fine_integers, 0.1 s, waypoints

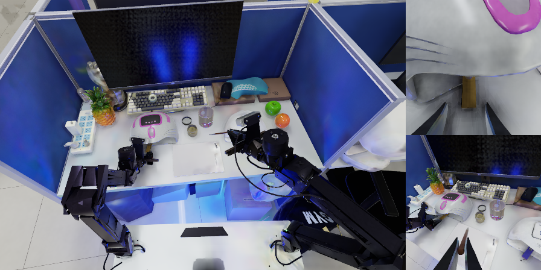R 298 -83 317, 77 56 -30, 54 -83 -16, 6. L 402 275 24, 80 -15 -58, -18 -98 1, 41. Camera -103 26 886, 57 -2 -82, -3 -100 0
29813,-8266,31750,-21597,-5026,-14995,604,40244,27470,2414,27065,-2370,13961,4090

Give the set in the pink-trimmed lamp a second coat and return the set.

29823,-8266,31765,-21546,-4953,-14946,0,41372,27282,1877,27086,-2581,13907,4162
